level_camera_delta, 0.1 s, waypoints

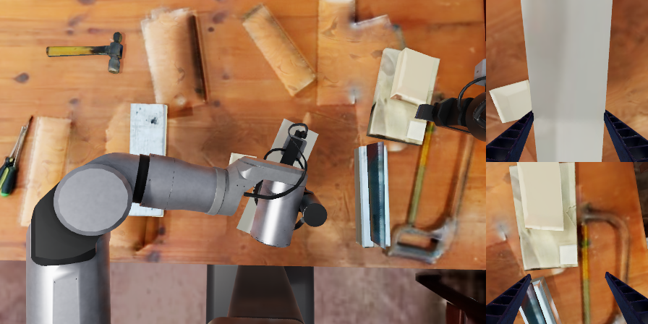R 409 695 145, 6 97 24, 96 1 -26, 102. L 56 770 20, 9 98 19, 92 0 -40, 93. Camera 833, -4 100 8, 100 4 0

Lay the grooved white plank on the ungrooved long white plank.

R500500499500500501501 L436501535500490500459
